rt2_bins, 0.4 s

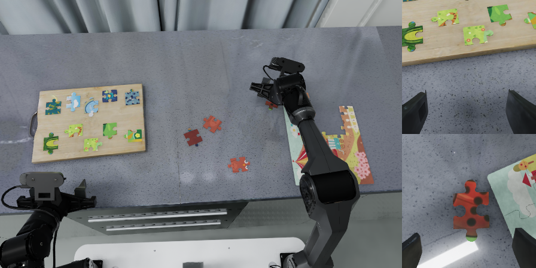R 476 -265 63, 40 -12 -91, -35 -94 -3, 71. L 207 306 106, 73 0 -69, -2 -100 -3, 69. Camera -1 4 859, 41 -4 -91, -3 -100 3

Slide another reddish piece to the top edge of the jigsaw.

0 121 152 130 124 123 168 97 128 129 128 128 128 129 83
